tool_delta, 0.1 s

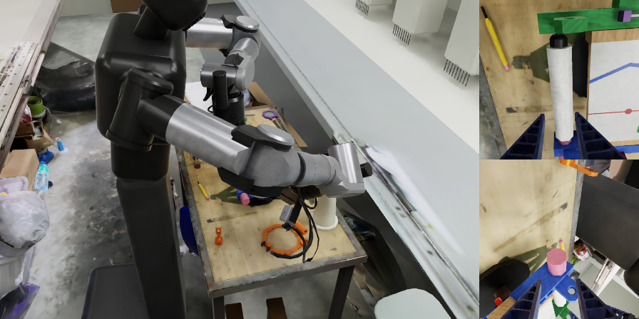R 44 790 850, -72 63 29, -69 -70 -20, 35. L -24 776 971, 4 100 -3, 96 -3 28, 31. Camera 905, 0 62 79, 100 0 0

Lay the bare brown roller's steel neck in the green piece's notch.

R503504489503497501501 L507499493504497501507
